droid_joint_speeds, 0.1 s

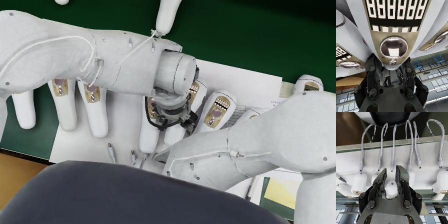R joints 9 -97 -47 -110 -56 -35 44, 199 2 38, 12 -2 -99, 9 100 -1, 24. L joints -8 -88 46 -76 -75 26 -35, 307 -8 48, -28 -20 -94, -8 -97 23, 54. Camera 190 -10 974, 16 4 -99, 24 -97 0

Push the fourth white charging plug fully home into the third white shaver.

[-0.15, -0.03, -0.04, 0.16, -0.07, 0.00, -0.03, 0.80, 0.00, 0.00, 0.00, 0.00, 0.00, 0.00, 0.00, 0.66]
